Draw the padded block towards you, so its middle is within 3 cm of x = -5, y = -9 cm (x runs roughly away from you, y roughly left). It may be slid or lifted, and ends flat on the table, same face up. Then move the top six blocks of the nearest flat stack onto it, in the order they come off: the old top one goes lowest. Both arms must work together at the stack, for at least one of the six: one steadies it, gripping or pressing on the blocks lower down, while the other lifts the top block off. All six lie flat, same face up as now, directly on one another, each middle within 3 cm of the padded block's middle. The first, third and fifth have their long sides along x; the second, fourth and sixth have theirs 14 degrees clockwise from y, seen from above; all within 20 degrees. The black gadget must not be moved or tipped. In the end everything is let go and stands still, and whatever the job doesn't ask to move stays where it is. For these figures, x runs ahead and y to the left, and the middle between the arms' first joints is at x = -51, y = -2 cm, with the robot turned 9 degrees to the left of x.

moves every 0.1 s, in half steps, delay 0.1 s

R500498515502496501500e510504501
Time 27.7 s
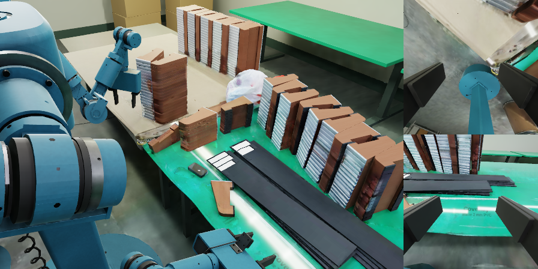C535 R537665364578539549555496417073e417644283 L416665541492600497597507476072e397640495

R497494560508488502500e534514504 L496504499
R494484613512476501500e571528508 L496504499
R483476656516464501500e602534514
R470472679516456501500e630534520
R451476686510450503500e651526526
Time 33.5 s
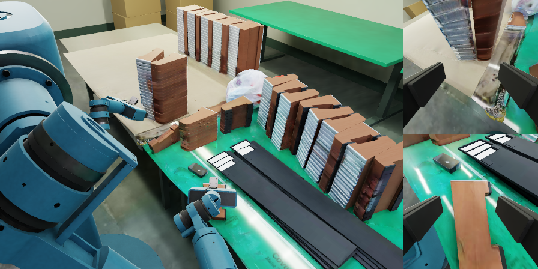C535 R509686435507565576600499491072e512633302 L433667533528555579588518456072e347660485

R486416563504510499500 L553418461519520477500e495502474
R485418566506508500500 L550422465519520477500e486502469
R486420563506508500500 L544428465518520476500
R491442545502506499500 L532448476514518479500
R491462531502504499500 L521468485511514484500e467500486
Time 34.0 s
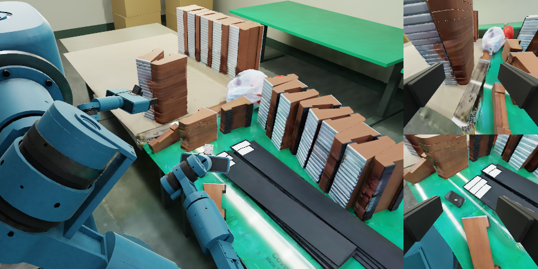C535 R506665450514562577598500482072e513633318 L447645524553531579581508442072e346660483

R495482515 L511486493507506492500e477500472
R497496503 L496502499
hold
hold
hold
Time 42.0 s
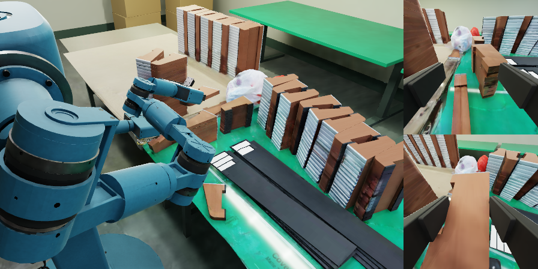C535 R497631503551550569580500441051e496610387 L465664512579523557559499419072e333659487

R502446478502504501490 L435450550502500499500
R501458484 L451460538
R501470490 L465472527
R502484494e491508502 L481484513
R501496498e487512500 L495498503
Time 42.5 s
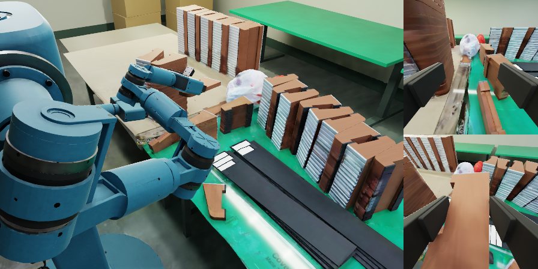C535 R498620498553550569579500439051e498607388 L452653522580521557558499419072e321657493

hold
hold
hold
R512520487498506499490e498512493
R541576445498522501490e499546466
R563642393499536504490e498586429
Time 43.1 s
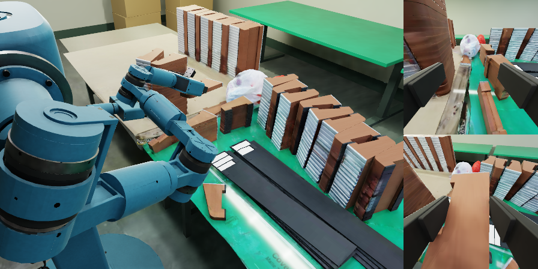C535 R500624495556550566576500435051e496612384 L452653522580521557558499419072e320657493

R566690342497544503490e492614393
R545706305496544501490e478620370
R513700287496540499490e465614356
R485672295496532499490e457594362
R468626332497522497490e459566386
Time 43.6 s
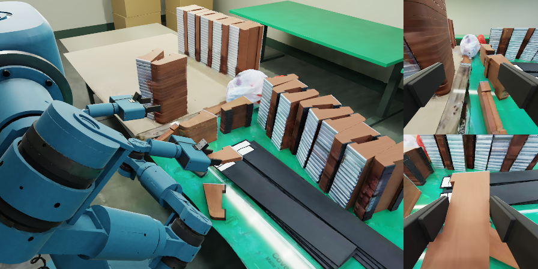C535 R511671449577550540545501411051e492638357 L452653522580521557558499419072e320657493

R475572395499512498490e473536427
R487528459e490514470
R498506491
hold
hold
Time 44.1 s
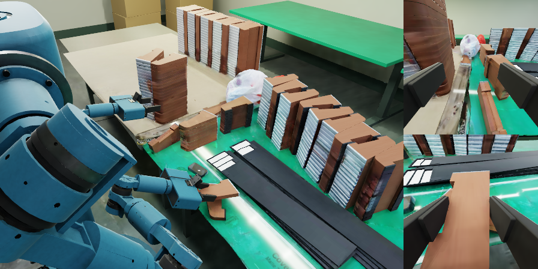C535 R507685430580550533538500408051e487647342 L452653522580521557558499419072e320657493

hold
R500508500
R500516500499498502490
R500518500
R500518500
R500516500
R500516500
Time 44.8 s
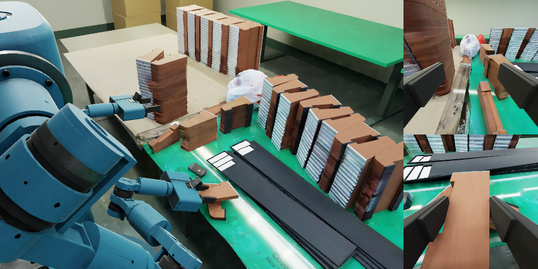C535 R507688430580550534539500408051e487647342 L452653522580521557558499419072e320657493

R500512500
R500508500
R500504500500498500522
R500502500500498500522
R501500498500500500514
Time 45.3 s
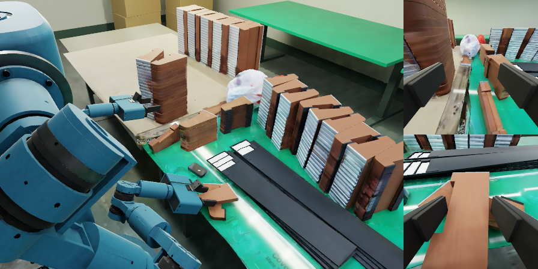C535 R507691430579550534539500408065e487647341 L452653522580521557558499419072e320657493

hold
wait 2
R500486500
R500472500
R497450518500496500500
R496430536500492500500
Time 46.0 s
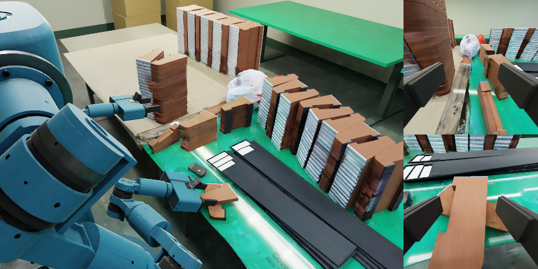C535 R507686431579550534540500408072e487646342 L452653522580521557558499419072e320657493

R491430560502488501500
R488438576502486501500
R489440580502484501500
R488438582502484499500
R487440578501486498500
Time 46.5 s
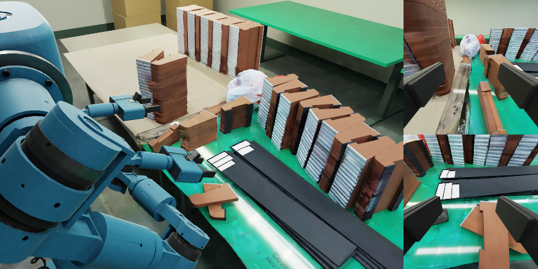C535 R505669448574550544551500414072e491641353 L452653522580521557558499419072e320657493

R487444573500486500500
R491460552502490501500
R497472532502494501500
R497488516
R499496504
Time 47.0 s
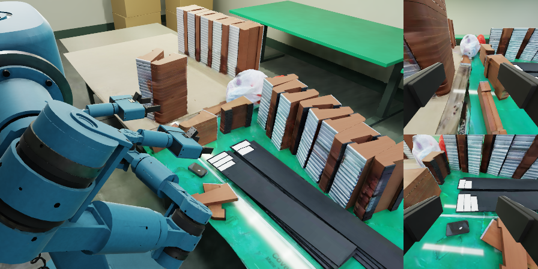C535 R502658462570550551559501419072e493634364 L452653522580521557558499419072e320657493

hold
hold
R495502515498496499500e502494509
R485506552499488498500e504480528
R475506593501478498500e508460550
R470506623498472499500e509442567
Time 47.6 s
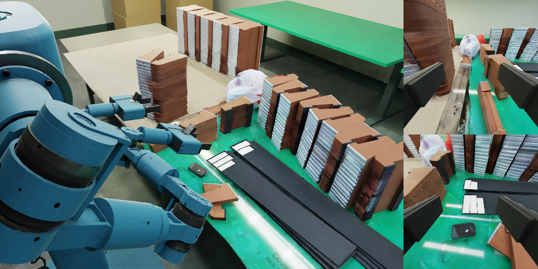C535 R500660471566550556565500424072e493630368 L452653522580521557558499419072e320657493

R475500634499472498500e506428577
R479492634501474498500e502422578
R486484623501476498500e495422572
R494476605502482499500e493428560
R500472579502488499500e491444545
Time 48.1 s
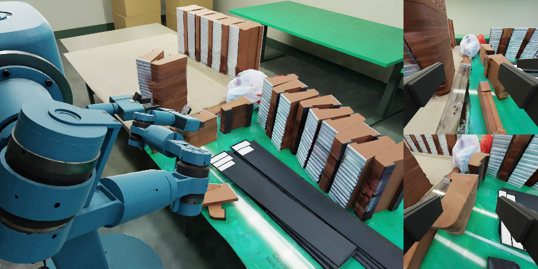C535 R493660505550551570582499442072e494613386 L452653522580521557558499419072e320657493

R501480546502492499500e495466525
R501492517e500488508
R501496504
hold
hold
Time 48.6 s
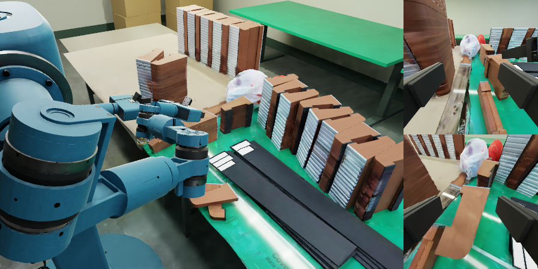C535 R493657513547550573584500446072e493606392 L452653522580521557558499419072e320657493

hold
R501510504497498503500
R504518507493498504500
R506518508493498504500
R503518509494496505500e485522495
R504518507495496503500e481528492
R501522504495498503500
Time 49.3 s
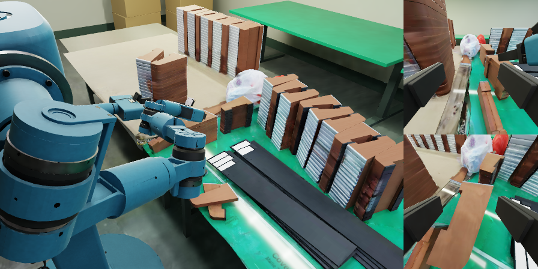C535 R495661515543555571586499449072e491607392 L452653522580521557558499419072e320657493

R499520502
R500520500498500501500
R500518500
R500516500e485518495
R500512500e487520494
